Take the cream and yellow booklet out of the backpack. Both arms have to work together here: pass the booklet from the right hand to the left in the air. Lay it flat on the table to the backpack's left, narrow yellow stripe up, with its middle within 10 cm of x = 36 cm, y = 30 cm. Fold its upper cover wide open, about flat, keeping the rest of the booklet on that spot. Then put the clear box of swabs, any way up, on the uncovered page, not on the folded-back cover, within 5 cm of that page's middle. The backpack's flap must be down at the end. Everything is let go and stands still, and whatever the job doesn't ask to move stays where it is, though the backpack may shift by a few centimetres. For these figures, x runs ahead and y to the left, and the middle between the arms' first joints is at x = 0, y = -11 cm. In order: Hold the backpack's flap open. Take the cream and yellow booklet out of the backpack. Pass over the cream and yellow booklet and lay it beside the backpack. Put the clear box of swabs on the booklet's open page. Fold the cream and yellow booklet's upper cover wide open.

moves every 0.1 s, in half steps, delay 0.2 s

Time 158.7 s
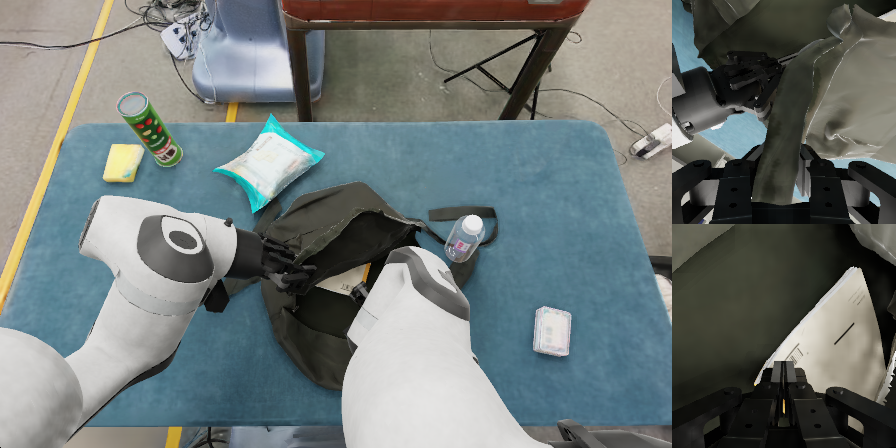C566 R507712299463577552453436561001e522563223 L484671302572569504455542579013e434552208

R512492479491504500499
R506494480494502501499
R505492482494502501499
R507494481494504501499
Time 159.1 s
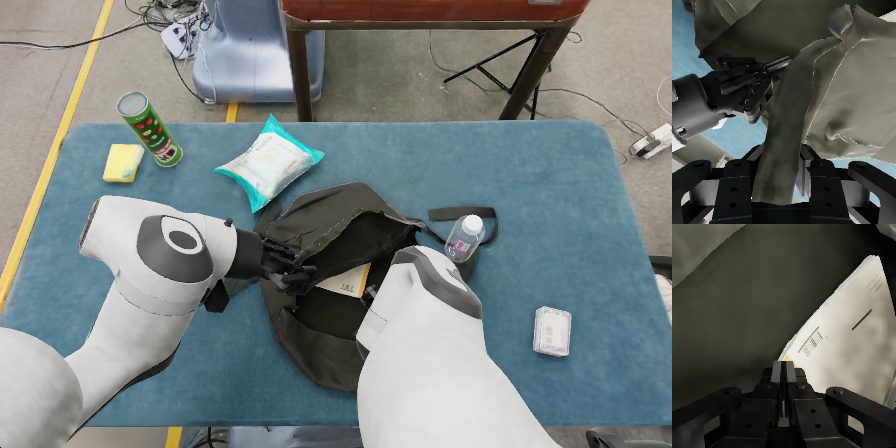C566 R511712297465580549451440563001e525562222 L484671302572569504455542579013e434552208

R509492482492504502499
R509492481492504502499
R506492484494504501499
R501492488495504503499
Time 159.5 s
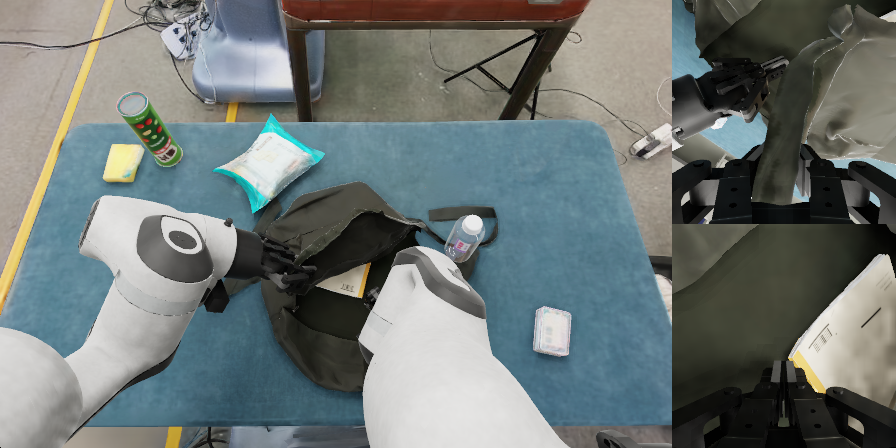C566 R513712295466581547450442564001e526562222 L484671301572569504455542579013e434552208

R497492493497504504499
R495492494497504504499
R496492495
R496492495
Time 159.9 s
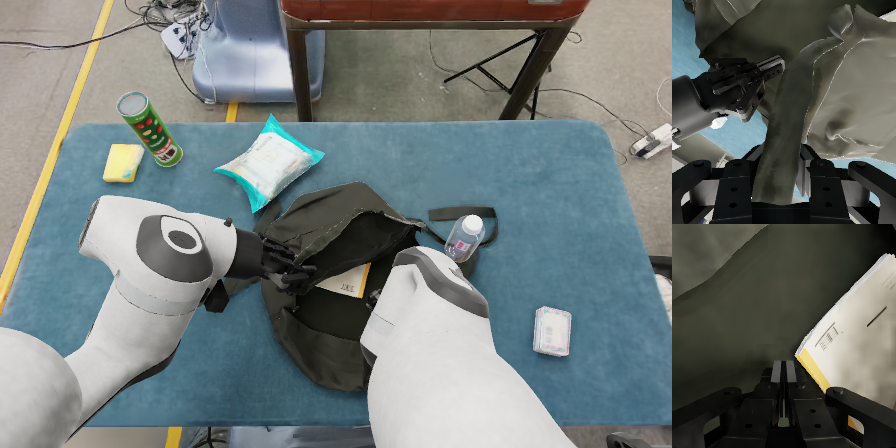C566 R514712294467582546450443565001e527561222 L484671302572569504455542579013e434552208

R495494494
R495496494
R497498495
hold
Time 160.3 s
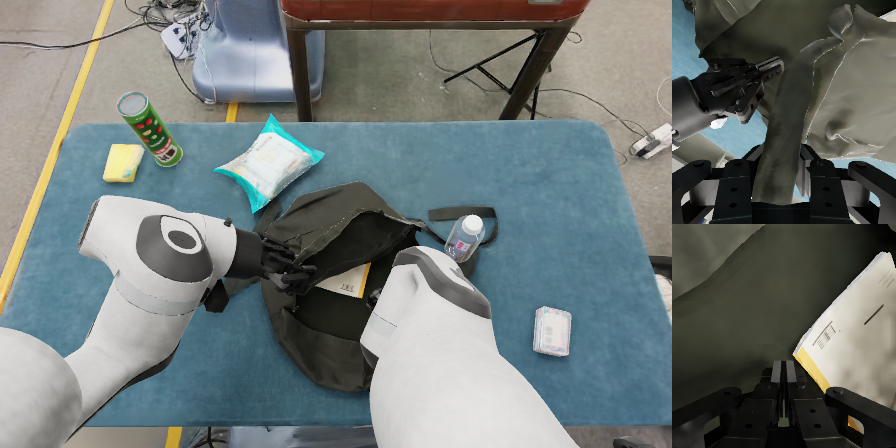C566 R514711294467582546451443566001e527561221 L484671302572569504455542579013e434552208

hold
hold
hold
hold
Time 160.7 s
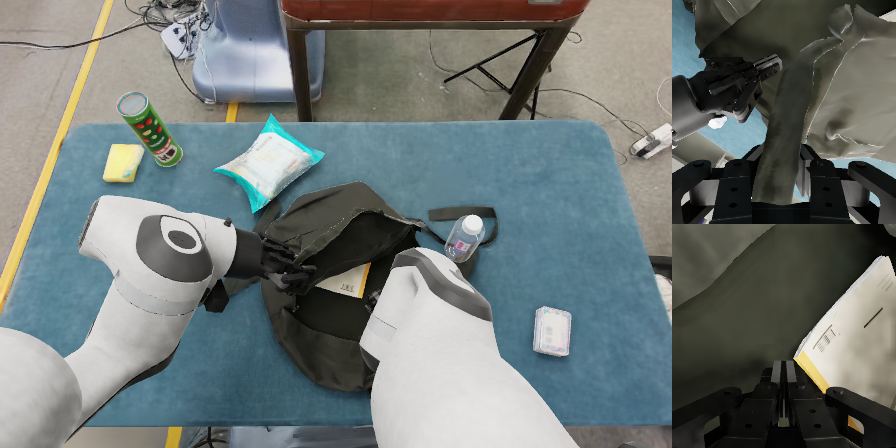C566 R514711293466582546452443566001e528560221 L484671302572569504455542579013e434552208

R496502506496500497524
R492504511493500494524
R488506517489500492524
R482508522488500488510
R482510528488500488500
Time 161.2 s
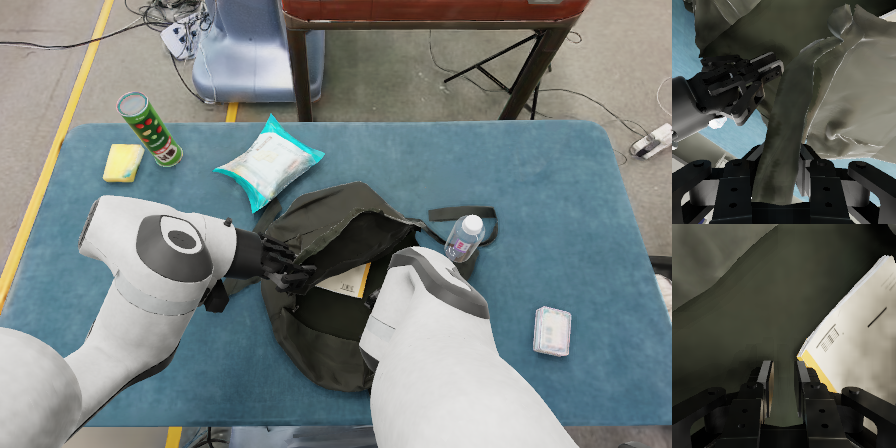C566 R514711293467584544451445568020e527560221 L484671302572569504455542579013e434552208

R484516532487502486500
R489520534487502486500
R493526532489502485500
R496530529491502486500
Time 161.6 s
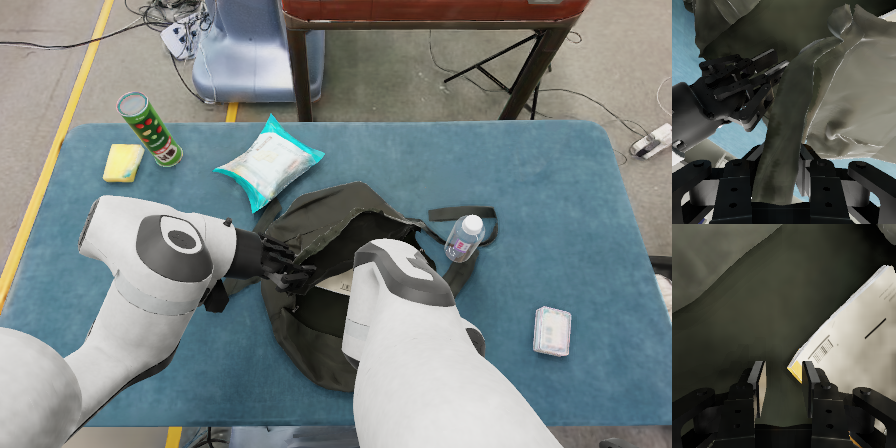C566 R511710294470588537448452571026e527561221 L484671302572569504455542579013e434552208

R498532523493504490500
R500532520496504491500
R501532517497502493500
R501530517497502495500
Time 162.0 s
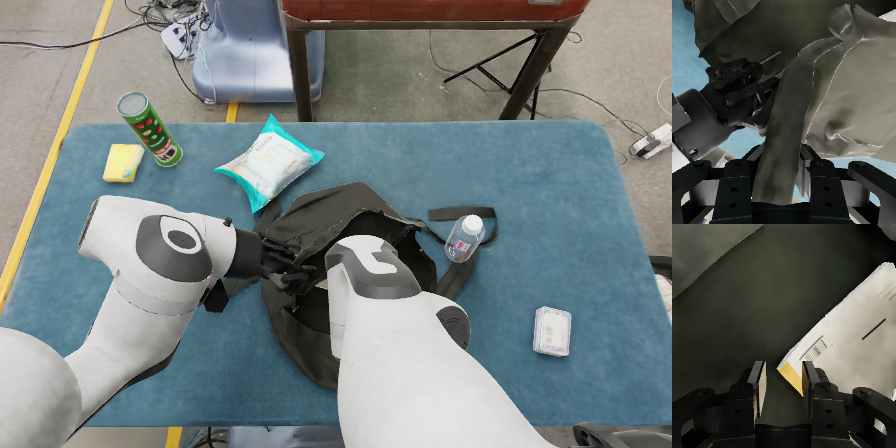C566 R509710297473590533447457573026e525562222 L484671302572569504455542579013e434552208

R501530515
R499530516
R499530516
R497530517
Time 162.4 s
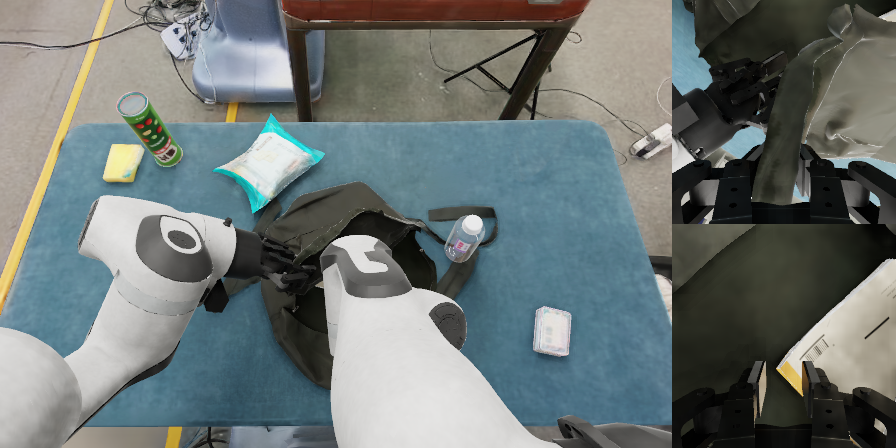C566 R509711297474591533447458573026e524563223 L484671302572569504455542579013e434552208

R497532517
R496532515
R496532515
R496532515
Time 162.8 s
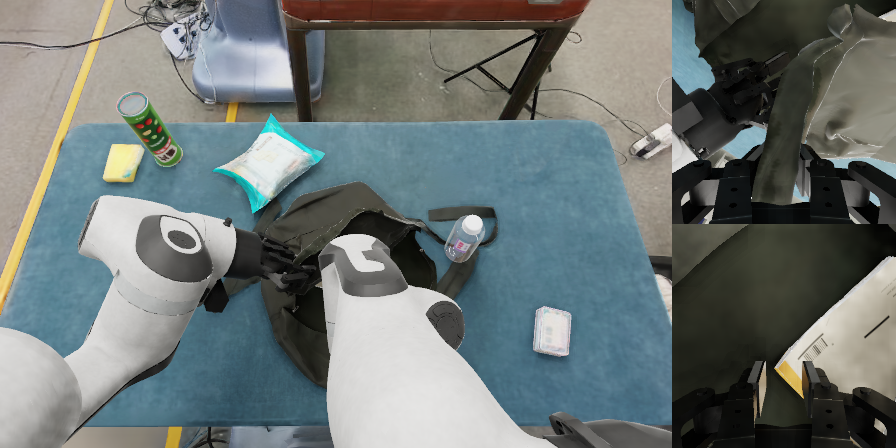C566 R509711298475591533446458574026e523563223 L484671302572569504455542579013e434552208

R497530512
R497528512
R496528511
R496528511
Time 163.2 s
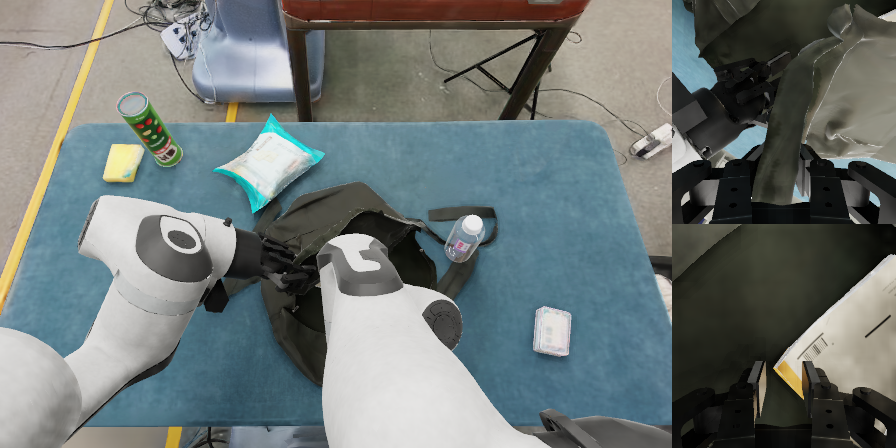C566 R509712298475591533446459574026e522564224 L484671302572569504455542579013e434552208

R498526510
R499520507
R500512504
R499504503
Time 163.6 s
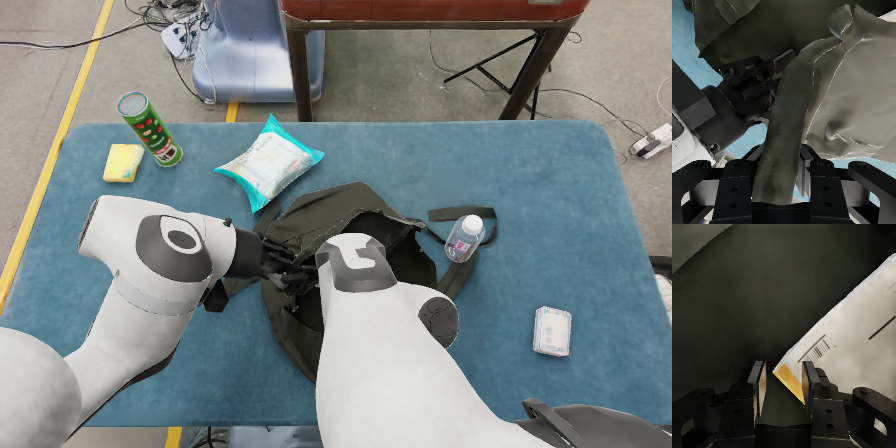C566 R509714299476591532446459574026e520565225 L484671302572569504455542579013e434552208

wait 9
R499504503
R499504503
R498504505
R497504508
R495504509
R495506509
R495506509
R495506509
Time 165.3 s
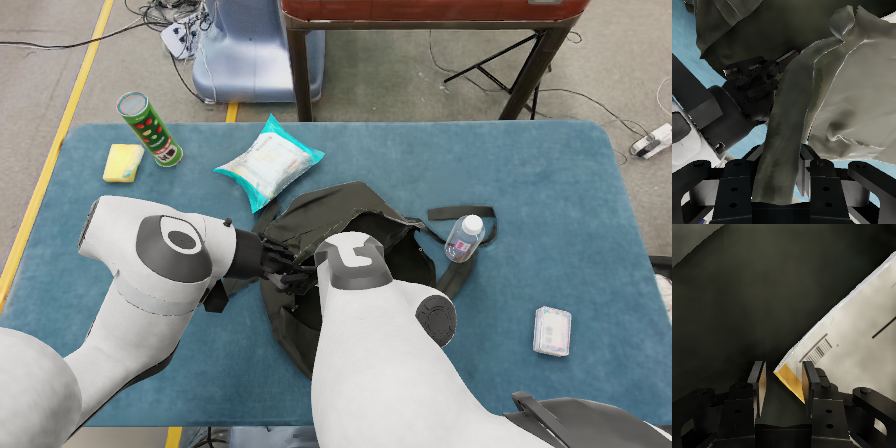C566 R508715300476591533447459574026e519566226 L484671301572569504455542579013e434552208

R497506508
R498506505
R500506504
R499506503
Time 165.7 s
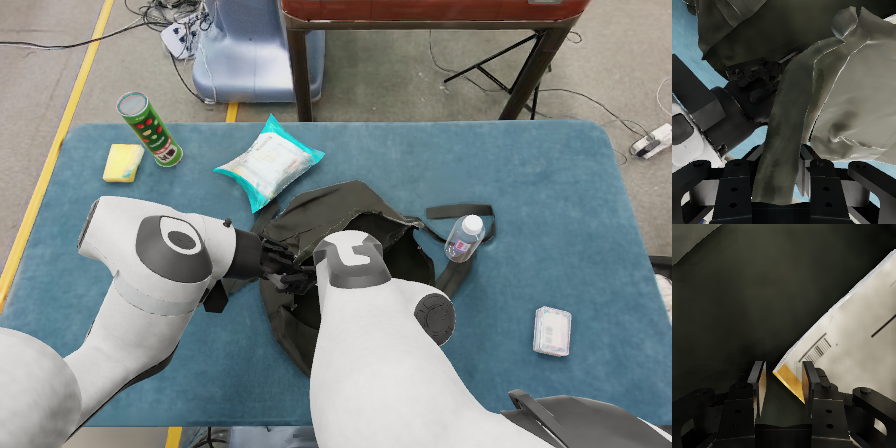C566 R508715301476591533447459574026e519567226 L484671301572569504455542579013e434552208

R499506503
R499506503
R499506503
R499506503
R499506503
R499506503
R499506503
R499506503
R499506503
R497506504
R498504505502498499500
R498504505
R496504506504498500500
R496504506
R495502509505498502500
R495502509508498503500
R493502510508496503500
R495502509508496503500
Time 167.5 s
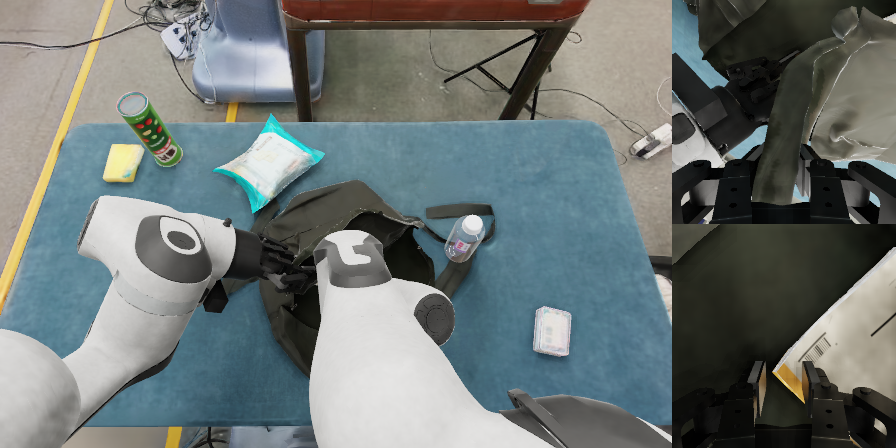C566 R508715301476591533448459575026e519567226 L484671301572569504455542579013e434552208

R494502507505496502500
R495502504504496500500
R495502504
R495502504504496500500
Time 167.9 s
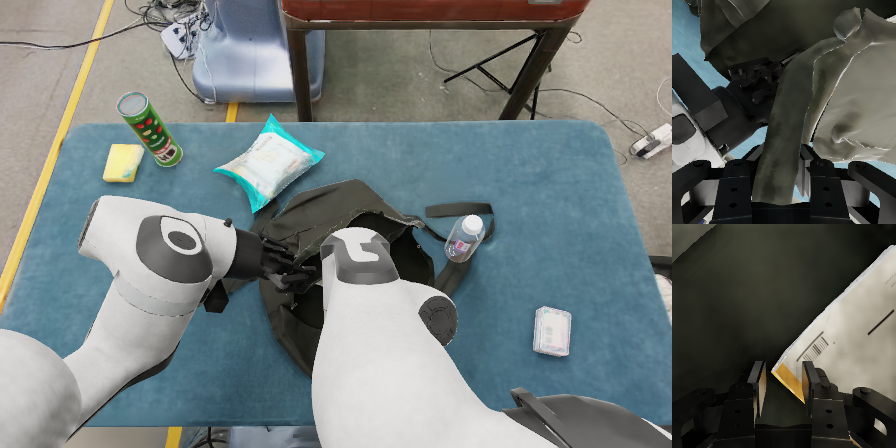C566 R508715302474590535449457574026e519567227 L484671301572569504455542579013e434552208

R495502504504496500500
R495502504
R495502503504496498500
R495502503504496498500
R495502503504496498500
R495502503
R495502503
R495502503
R495502504
R494502505
R493502508
R493502508
R491502509
R491502509
R493502508
R494502505
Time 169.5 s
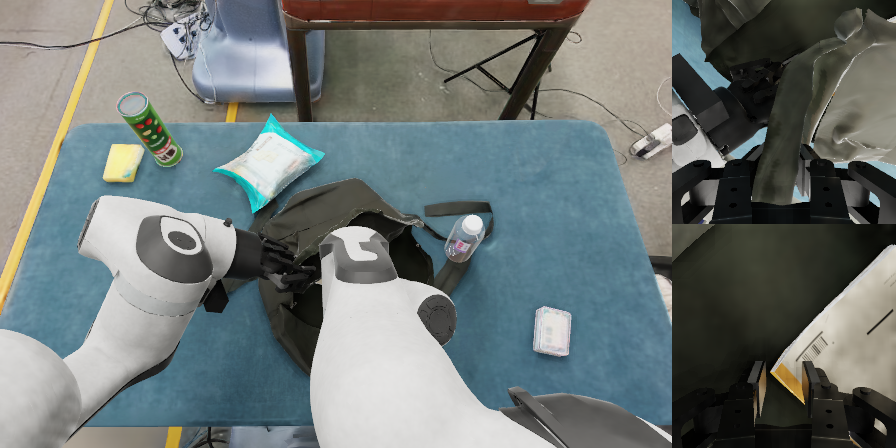C566 R507715303474590535449456574026e519567227 L484671301572569504455542579013e434552208

R495502503
R495502503
R496502502
R496502502
R496502500
R496502500
R496502500
R496502500
R496502500
R496502500
R496502500
R496500502
R495500503
R495500503
R495498503
R496498502
R496498502
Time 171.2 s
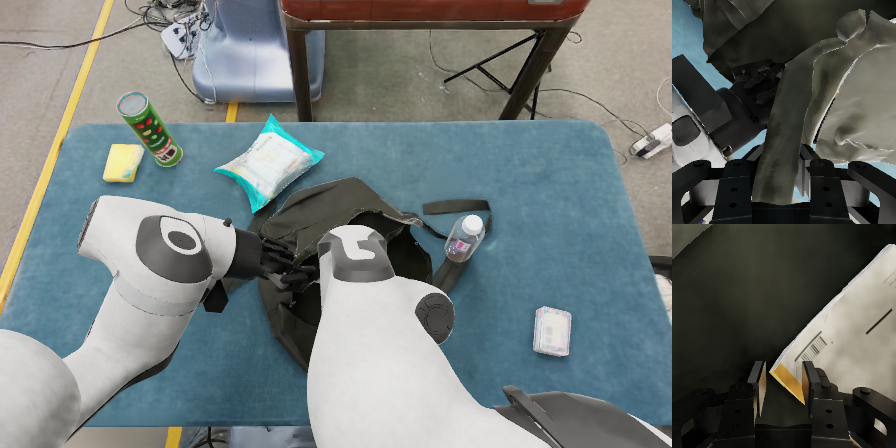C566 R507715304474590535448456573026e518567227 L484671302572569504455542579013e434552208

hold
hold
hold
hold
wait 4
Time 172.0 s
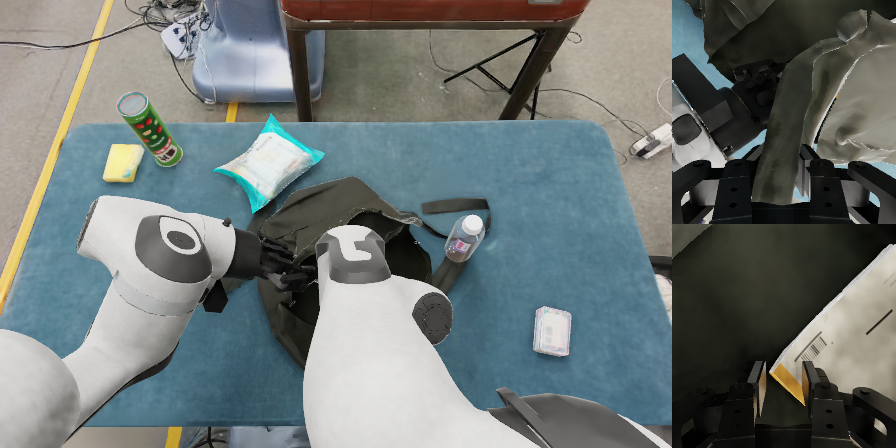C566 R507715304474590536447456573026e517568227 L484671302572569504455542578013e434552208

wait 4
R496498502
R495498504
R495496504
R494496507
R493496508
R493496508
R493496508
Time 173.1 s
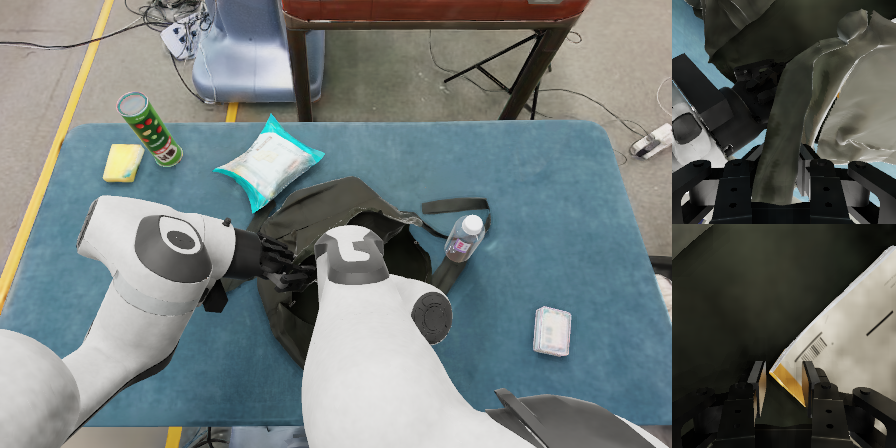C566 R507715304474590535446456572026e517568226 L484671302572569504455542578013e434552208

R494496507
R494496507
R494496507
R494496507
R495496504
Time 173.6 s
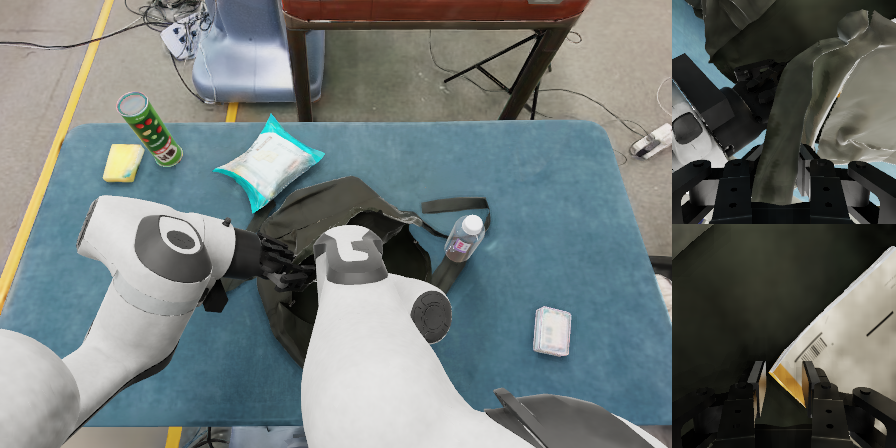C566 R506715304474590535446456572026e517568227 L484671302572569504455542578013e434552208

R496496502 L502504499
R498496501 L501504497
R498496501 L501504497
L501504497
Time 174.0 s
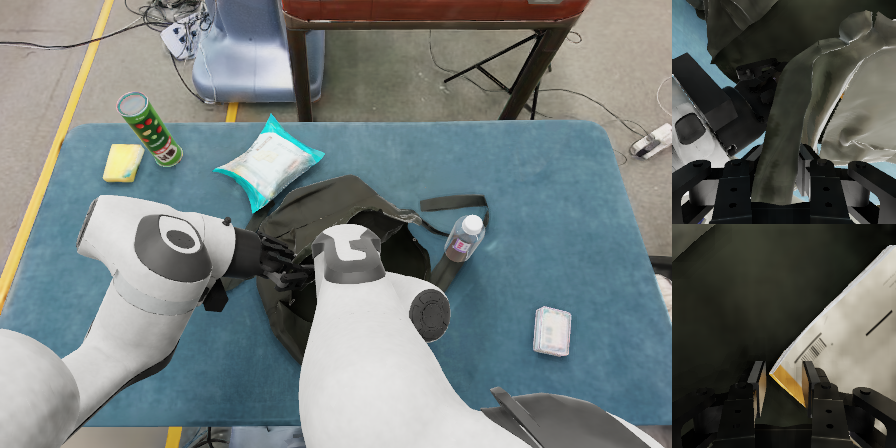C566 R506715305474590536447456573026e517568227 L484671302572569505455542579013e434552208

L501504497
R499496498 L501504497
R499496498 L501504497
R499496498 L501504497
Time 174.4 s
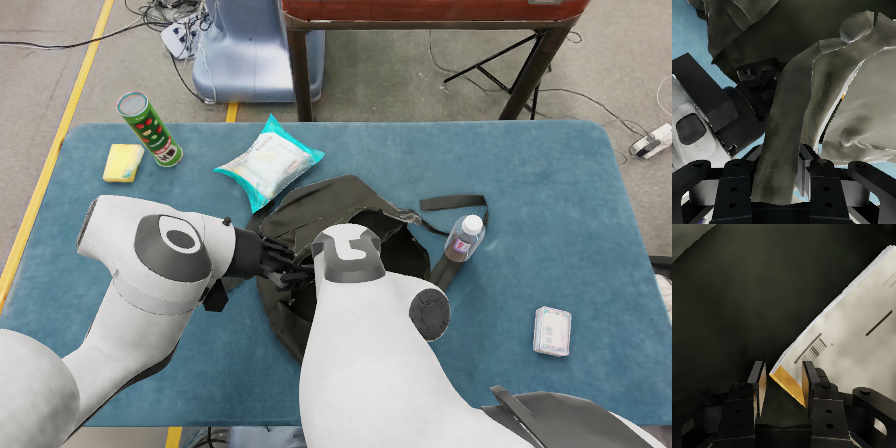C566 R506715305474590536447456573026e517568227 L484671302572569505455542579013e434552208

R499496498 L501504497
R499496498 L501504497
R506492493504500503500 L501504497
R509486487504500505500 L501504497
R514486478506500504500 L505504491
R518484472507500506500 L508504483
R520484462504498505500 L510504478
R521484455504496505500 L507506472
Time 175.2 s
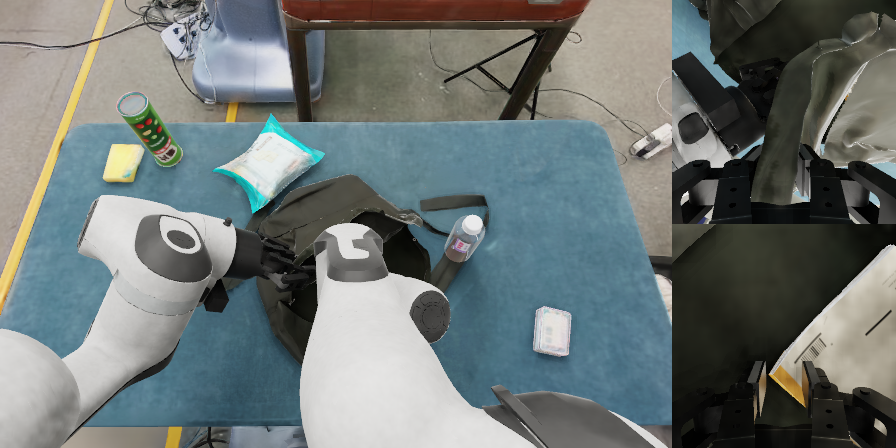C566 R506715305474589537448455573026e517568227 L485670301573568504456543579013e434552207

R520484449504496505500 L505506469
R517484448504496505500 L503506468
R517484446504496505500 L500506467
R515484447503496505500 L497504470500494504490
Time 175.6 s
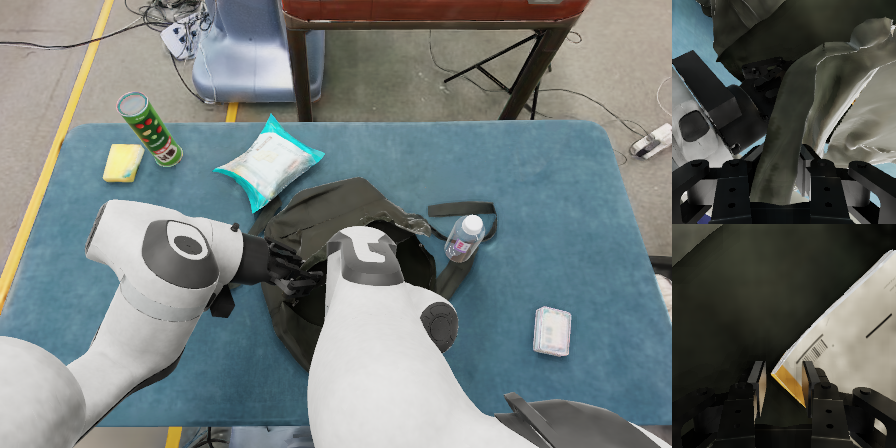C566 R509715302474589538448454572026e518567226 L488670298574568502458543580013e434552206

R512484455503496505500 L492504479500494504490
R508484465503496507500 L492504482501494506490
R506484475503498507500 L492502484503492505490
R509488481503498505500 L490496489502492504490
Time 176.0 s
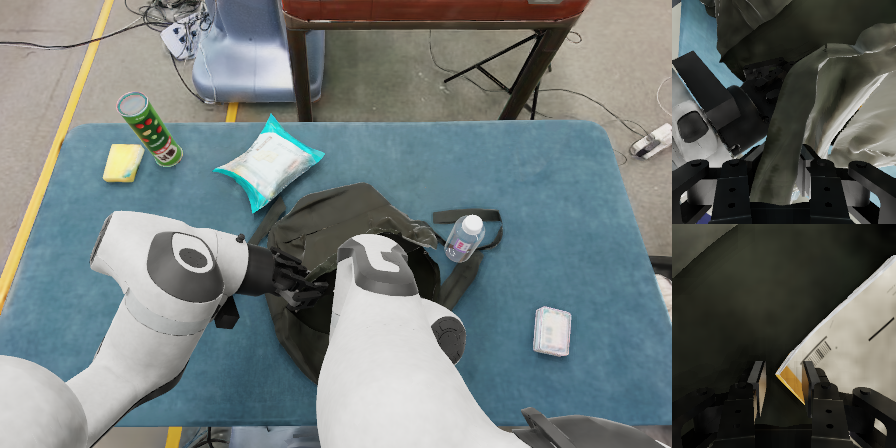C566 R510714298474589538448454572026e520565224 L490671294574568501459544580012e434552204

R509492487 L488492497504494503490
R507494492 L483490506504494503490
R505496497 L481490511504494503490
R504500500 L479490516504494503490
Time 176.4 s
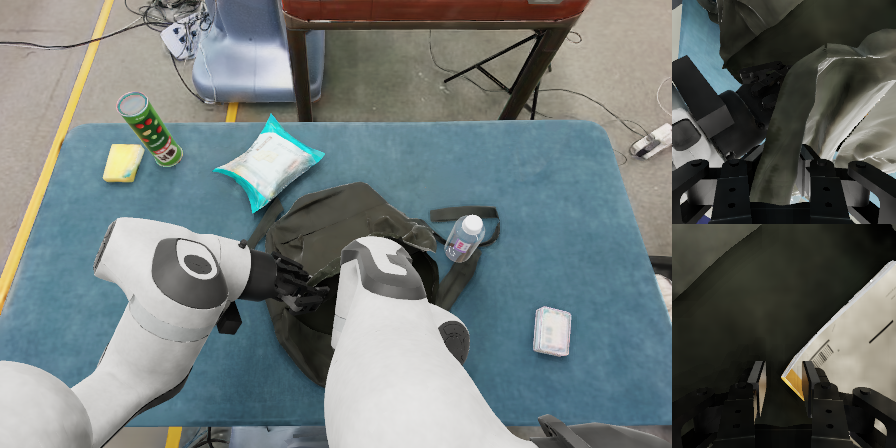C566 R510713296472588538448453571026e521564223 L490672293573568501458544579012e434552204

R504502500 L479490516504494503490
R504502500 L479490516504494503490
R504502500 L479490516504494503490
R504502500 L479490516504494503490
R506504499 L478492515504494503490
